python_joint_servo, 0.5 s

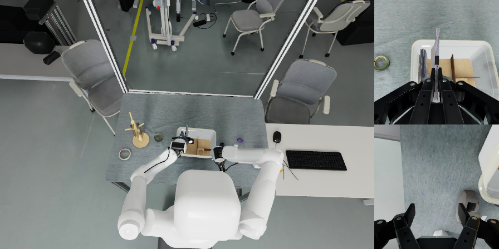R joints -80 -28 113 -100 25 -20 73, 330 -210 119, -2 -26 -97, 99 12 -5, 75. L joints -43 4 -47 -99 -69 49 -87, 466 25 239, 61 -16 -78, -13 -99 11, 7. Camera -19 35 1291, 48 -2 -88, 0 -100 2
right.servo_j([-1.388, -0.496, 1.972, -1.744, 0.431, -0.357, 1.273])
right.gripper.move(0.075)
left.servo_j([-0.753, 0.071, -0.828, -1.736, -1.207, 0.862, -1.514])
left.gripper.move(0.007)

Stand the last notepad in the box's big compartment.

right.servo_j([-1.393, -0.498, 1.992, -1.576, 0.471, -0.475, 1.225])
right.gripper.move(0.076)
left.servo_j([-0.601, -0.020, -0.746, -1.558, -1.143, 0.764, -1.254])
left.gripper.move(0.000)
